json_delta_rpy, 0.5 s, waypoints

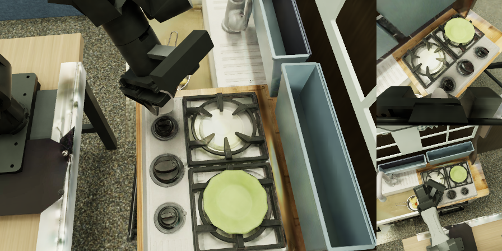R 272 4 33, 38 -33 -86, -67 -74 -1, 40. Camera 303 -299 524, 2 45 -89, 100 -8 -1

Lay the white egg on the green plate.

{"arm": {"position": {"x": 20.7, "y": -48.4, "z": 51.4}, "rotation": {"roll": -1.7, "pitch": -9.1, "yaw": 10.8}, "grip": 0.45}}
